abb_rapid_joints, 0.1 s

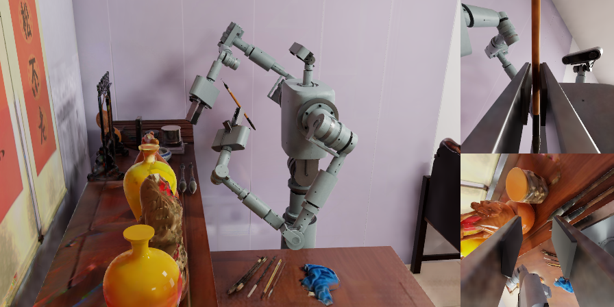R joints 33 76 -3 -104 -87 -66 -43, 489 -24 535, 45 36 -82, -52 -64 -57, 33. L joints 58 76 109 100 26 70 37, 294 72 591, -36 -65 66, -67 68 30, 8. Camera 521 1836 1059, -10 -93 -34, -99 11 0
T_ROB_R: MoveAbsJ [33.2,76.0,-3.2,-104.3,-86.6,-65.8,-43.4], vmax, fine, tool0;
T_ROB_R: g_MoveTo 33.4;
T_ROB_L: MoveAbsJ [57.5,76.0,108.9,99.6,26.1,70.0,36.9], vmax, fine, tool0;
T_ROB_L: g_MoveTo 8.1;

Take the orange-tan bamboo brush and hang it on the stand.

T_ROB_R: MoveAbsJ [44.9,75.1,-5.8,-109.4,-87.3,-54.9,-56.0], vmax, fine, tool0;
T_ROB_R: g_MoveTo 33.7;
T_ROB_L: g_MoveTo 0.0;
